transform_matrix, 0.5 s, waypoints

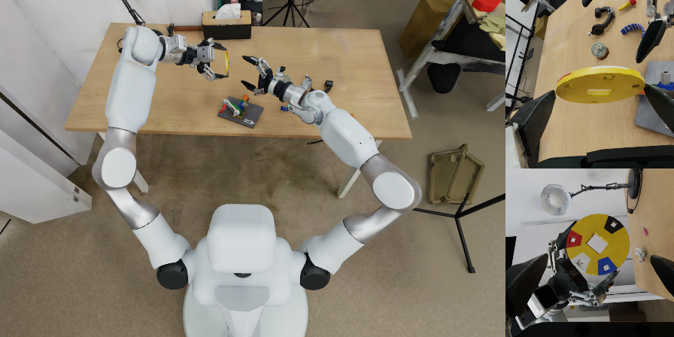R 619 15 217, 55 83 1, -7 6 -100, 99. L 644 68 221, 41 -73 -54, -82 -3 -58, 86. Camera -131 -18 877, 48 -1 -88, 0 -100 1
right matrix: 0.829 -0.073 0.555 0.619 -0.552 0.058 0.832 0.015 -0.092 -0.996 0.008 0.217; gripper: 0.099
left matrix: -0.409 -0.815 0.410 0.644 -0.679 -0.029 -0.734 0.068 0.610 -0.578 -0.542 0.221; gripper: 0.086

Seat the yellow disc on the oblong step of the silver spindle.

right matrix: 0.818 0.013 0.575 0.622 -0.575 -0.033 0.818 0.020 0.030 -0.999 -0.020 0.226
left matrix: -0.378 -0.829 0.412 0.643 -0.639 -0.088 -0.764 0.056 0.670 -0.552 -0.497 0.229; gripper: 0.074
